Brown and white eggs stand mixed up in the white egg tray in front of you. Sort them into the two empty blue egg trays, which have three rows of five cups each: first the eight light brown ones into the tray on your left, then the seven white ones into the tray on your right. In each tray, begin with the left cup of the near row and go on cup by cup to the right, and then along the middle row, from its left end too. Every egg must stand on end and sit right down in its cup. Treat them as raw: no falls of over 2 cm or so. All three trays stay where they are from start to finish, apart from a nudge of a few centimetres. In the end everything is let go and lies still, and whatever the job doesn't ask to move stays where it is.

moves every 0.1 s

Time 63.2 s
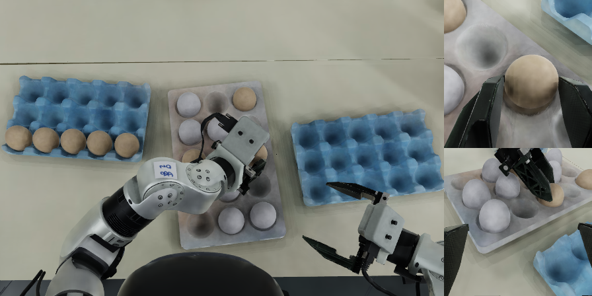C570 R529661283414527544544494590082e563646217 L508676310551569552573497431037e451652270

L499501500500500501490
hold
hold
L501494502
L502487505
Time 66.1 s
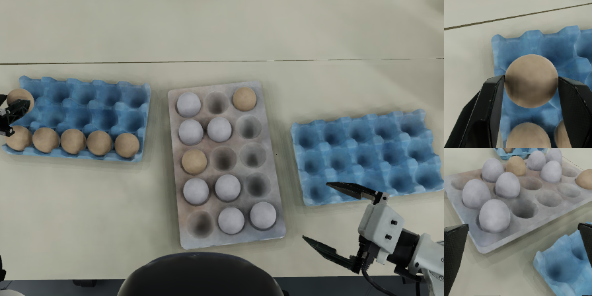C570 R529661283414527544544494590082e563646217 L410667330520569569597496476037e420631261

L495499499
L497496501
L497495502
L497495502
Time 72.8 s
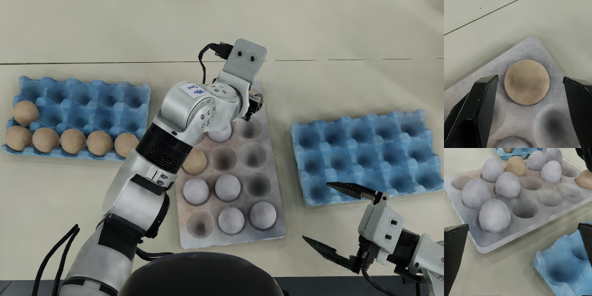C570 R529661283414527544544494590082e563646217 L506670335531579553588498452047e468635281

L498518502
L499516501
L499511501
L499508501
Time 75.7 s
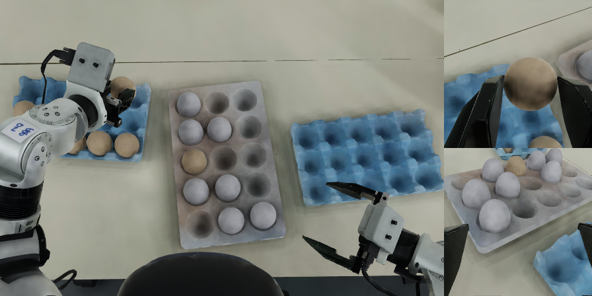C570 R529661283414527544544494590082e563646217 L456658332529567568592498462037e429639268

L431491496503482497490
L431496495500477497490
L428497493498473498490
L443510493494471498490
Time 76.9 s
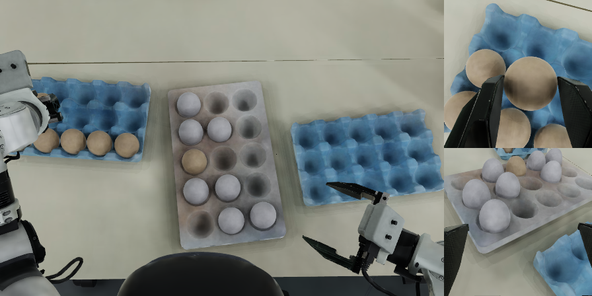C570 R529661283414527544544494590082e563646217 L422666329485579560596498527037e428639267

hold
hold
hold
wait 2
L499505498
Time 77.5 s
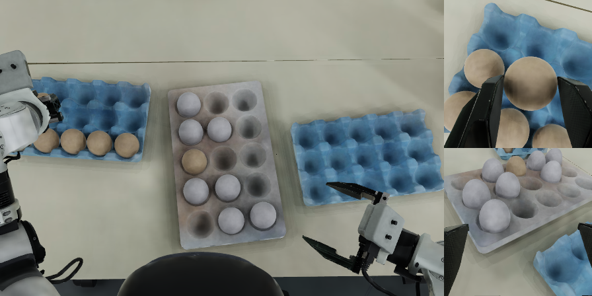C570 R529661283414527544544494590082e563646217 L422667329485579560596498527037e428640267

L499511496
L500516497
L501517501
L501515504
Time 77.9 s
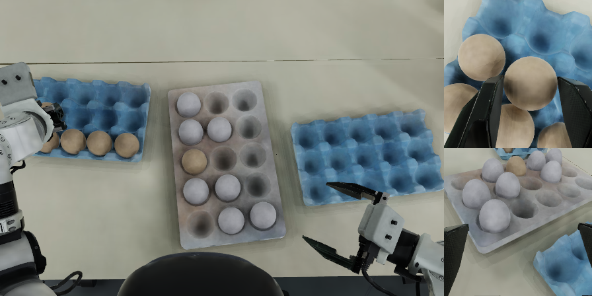C570 R529661283414527544544494590082e563646217 L422672328486579560596497527037e428642264

L500513504
L499510502
L498506502
L499503501499500501514
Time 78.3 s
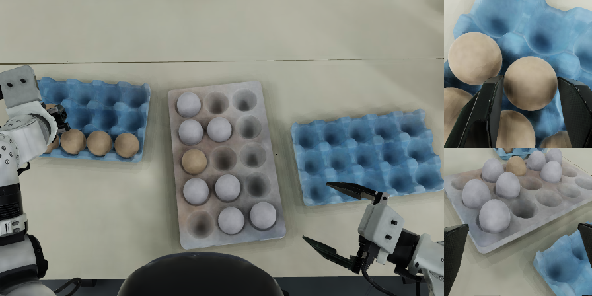C570 R529661283414527544544494590082e563646217 L422675329486579560596497527038e428643264

hold
hold
L500500500500500501492
L500493502500500501491
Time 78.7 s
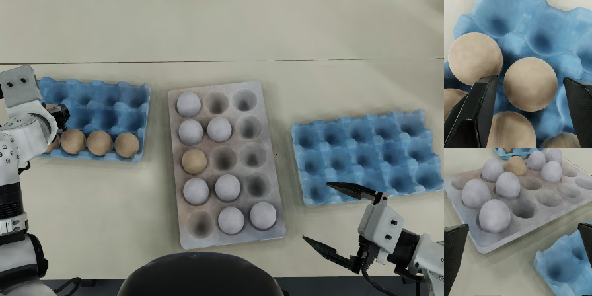C570 R529661283414527544544494590082e563646217 L422675329485579560596497527044e428642264

L499485504500500501494
L500477503e496485506
L498474499e494483504
L505480496502506500500
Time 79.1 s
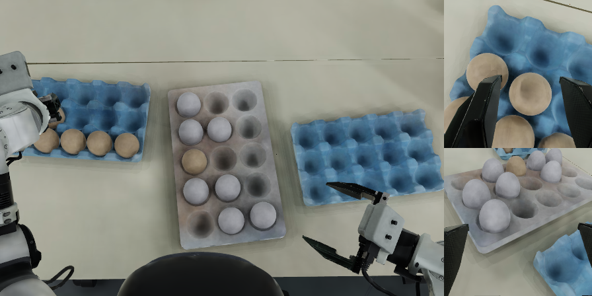C570 R529661283414527544544494590082e563646217 L421668330483578560596499528041e427639266

L512487494505514500500
L522491492508524501500
L533492492508531500500
L539494492508535499500
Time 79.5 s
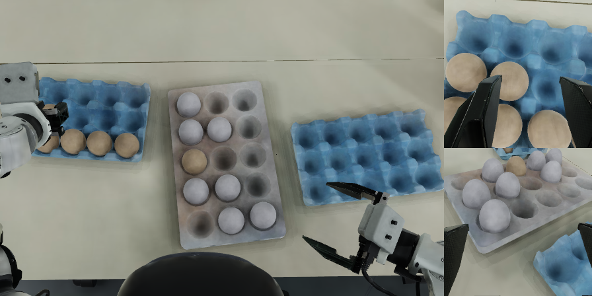C570 R529661283414527544544494590082e563646217 L426666327499575567600497505041e422638260

L538495491507535500500
L538496491505533500500
L538497491502532500500
L536499490499529500500
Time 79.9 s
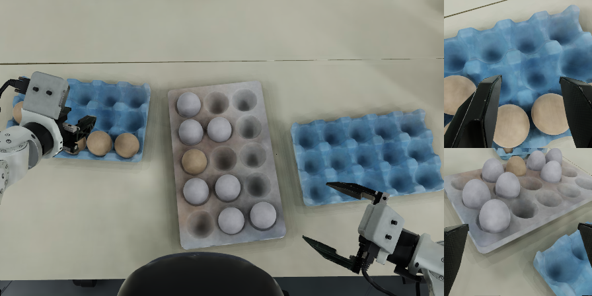C570 R529661283414527544544494590082e563646217 L439665323527571565594497465041e418634255

L534500489498527501500
L533500489497526502500
L532500488497526503500
L531501488497526504500
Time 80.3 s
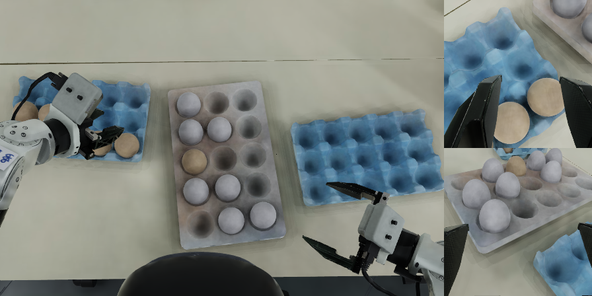C570 R529661283414527544544494590082e563646217 L452664319548573549574496433041e419631258

L531503487497526504500
L531503488497526504500
L532503487497526504500
L531503488497525506500
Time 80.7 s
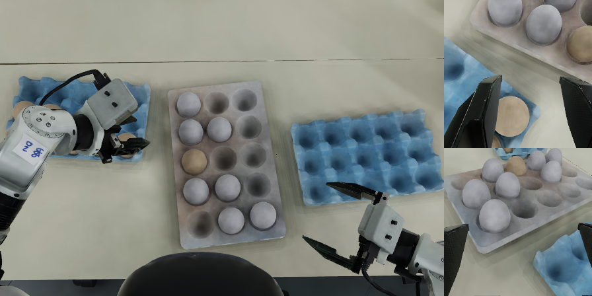C570 R529661283414527544544494590082e563646217 L463664315557577529549497413041e422629263

L530503489497523507500
L530505489496521510500
L529507488496519512500
L528510488496517514500
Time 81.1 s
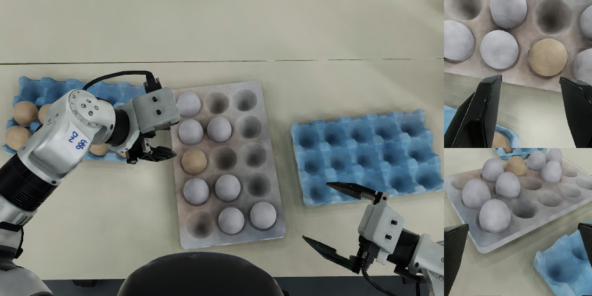C570 R529661283414527544544494590082e563646217 L475664311554583511523498403041e428627271

L527512489496516515500
L520510492497510514500
L512508497498503514500
L503504500499498509500
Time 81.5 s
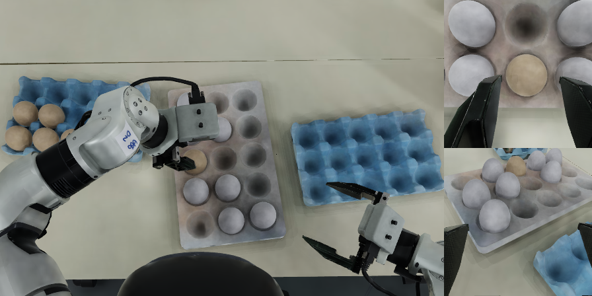C570 R529661283414527544544494590082e563646217 L482667308542591502511497401041e435626277

L501501502500498504500
L498499503
L500498504
L500498504
L500498504
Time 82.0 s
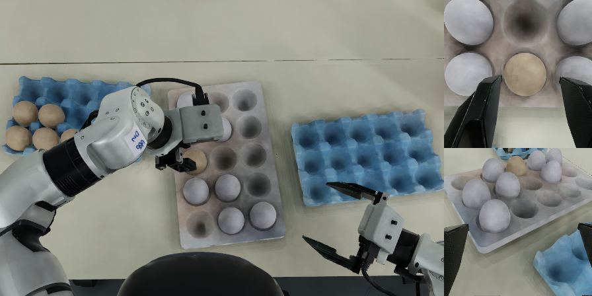C570 R529661283414527544544494590082e563646217 L482667307538592501512497401041e437625278

L501498503
L501498502
L501498501
hold
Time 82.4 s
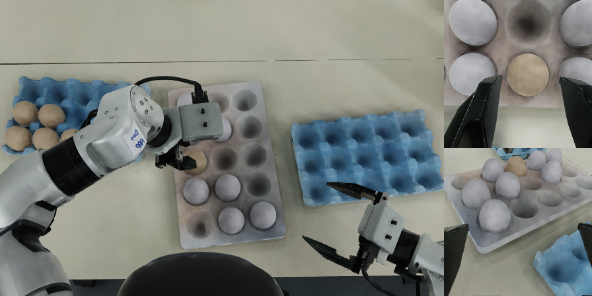C570 R529661283414527544544494590082e563646217 L482667308539592502512497401041e437625278

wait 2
L500505499
L500510497
L500517497
L501519498
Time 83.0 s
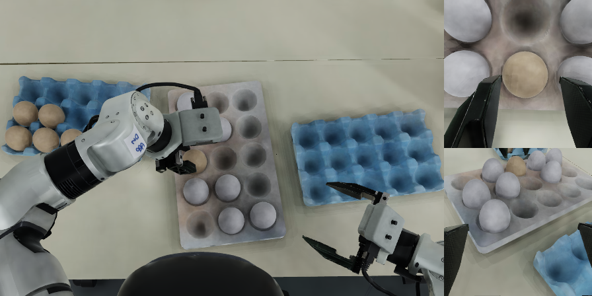C570 R529661283414527544544494590082e563646217 L482671307539592501513496401041e436627278

L501517500
L500514502
L500510501
L500506501
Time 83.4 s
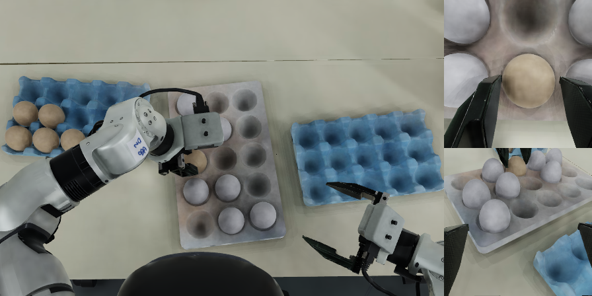C570 R529661283414527544544494590082e563646217 L482674308539592502512497401041e437630277

L500504500
L500503499
L500502499499500501485
L499502499499500501485
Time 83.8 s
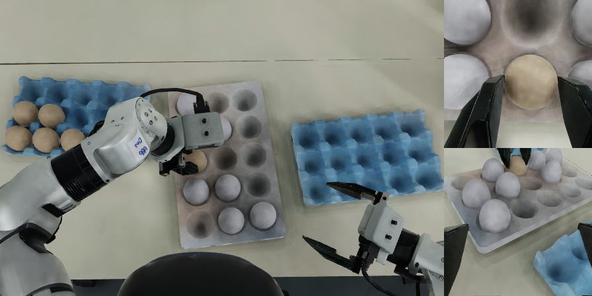C570 R529661283414527544544494590082e563646217 L482675308539592502513497401037e437630277

L499502499499500501490
L499502499500500500490
L499502499500500500490
L499501499
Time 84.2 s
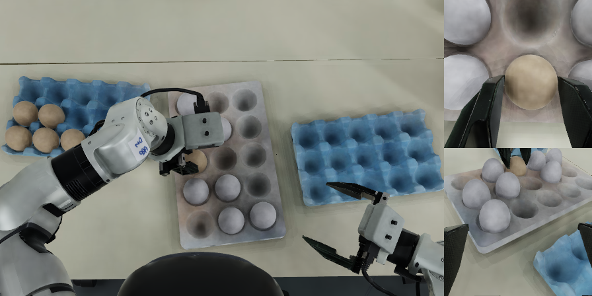C570 R529661283414527544544494590082e563646217 L482675308539592502512497401037e437630277

L499501499
L500494501
L500487503
L500474503
L501463503
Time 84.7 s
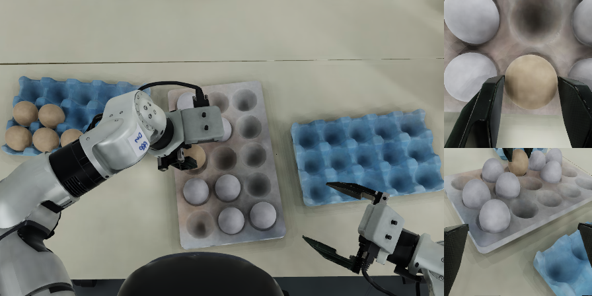C570 R529661283414527544544494590082e563646217 L482672309538593503513498401037e437628278

L494462503500497496490
L488464503500495492490
L468472511501488491490
L454478518503482491490
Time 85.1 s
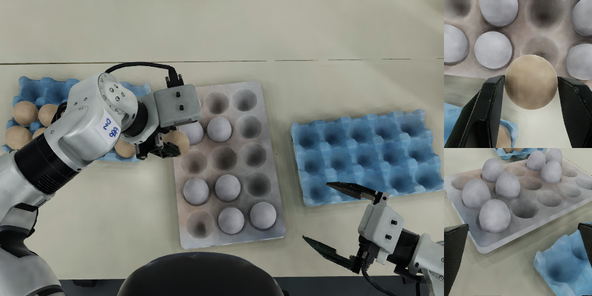C570 R529661283414527544544494590082e563646217 L473661312542590508524497403037e432622275

L445486523503479493490
L443491525503478495490
L443492527502478497490
L440494527502477498490
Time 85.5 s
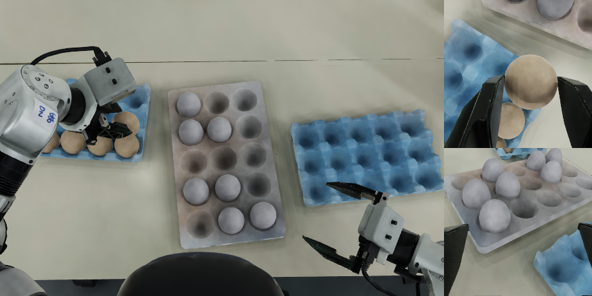C570 R529661283414527544544494590082e563646217 L453659319542589520549496413037e426621270

L437497528502476499490
L434500526502476500490
L449508520499481502490
L464515514497487504490
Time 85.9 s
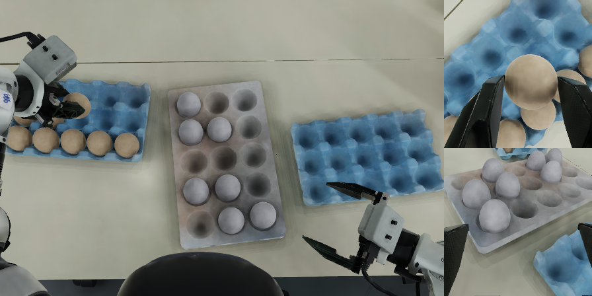C570 R529661283414527544544494590082e563646217 L435661327535589530570497429037e427621271

L482516507495494505490
L489513504495497507490
L495505502497500505490
L498500501
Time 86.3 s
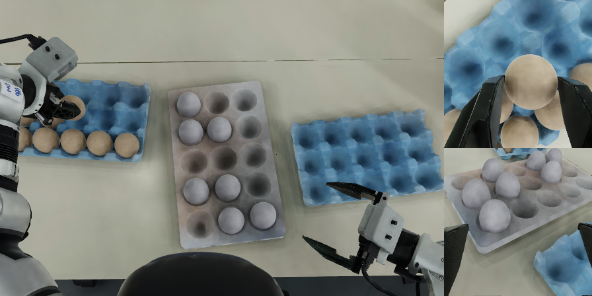C570 R529661283414527544544494590082e563646217 L432666328528592526573497431037e431622275

L499497501
L500497501
L500497501
L500497501
L500497501
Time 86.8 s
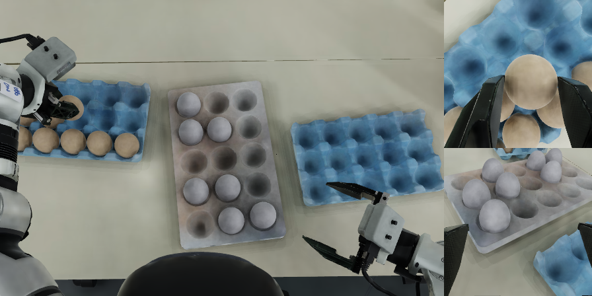C570 R529661283414527544544494590082e563646217 L431666328528592526573498431037e431622275

L500498501
hold
hold
hold
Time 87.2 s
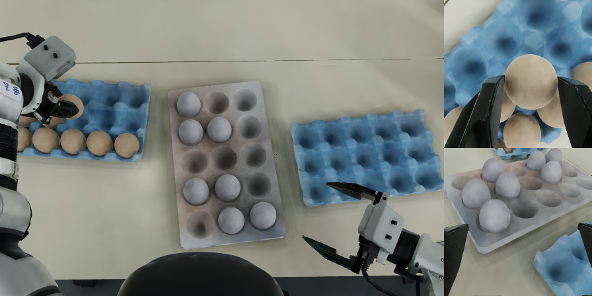C570 R529661283414527544544494590082e563646217 L431665329528592527573498431037e431621275

hold
L500506498
L501512495
L502519496
L504522499
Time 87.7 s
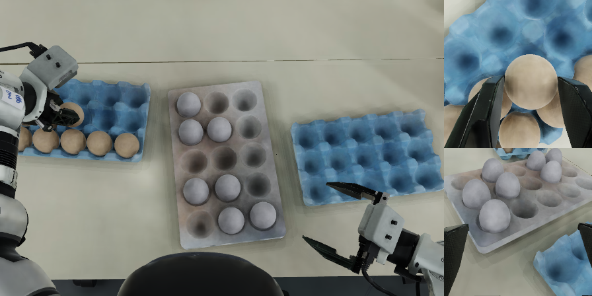C570 R529661283414527544544494590082e563646217 L431669327527593525572498431037e430623274

L503519502
L503516502
L501510501
L501507501
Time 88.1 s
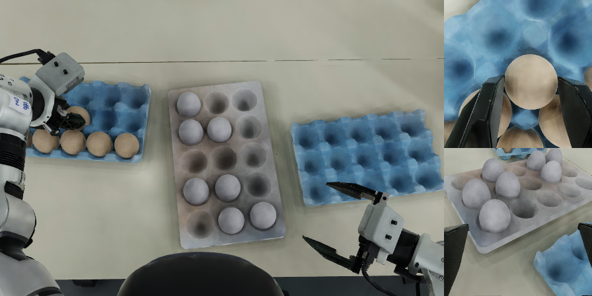C570 R529661283414527544544494590082e563646217 L431674327527593526572498430037e431626274

L501504501500499499514
L501502500500499499505
L501502500
L501502499
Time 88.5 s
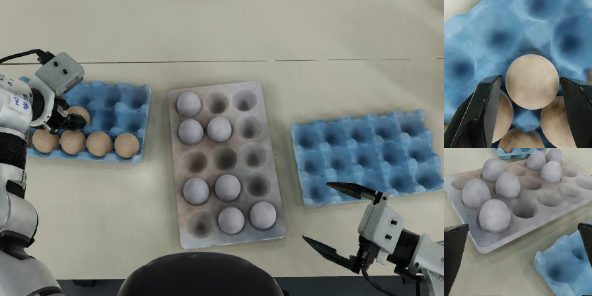C570 R529661283414527544544494590082e563646217 L431675328527592526572498431042e431626274

L501496500
L501490502
R496492499501495503466 L501481502
R492484498501489505466 L499477501
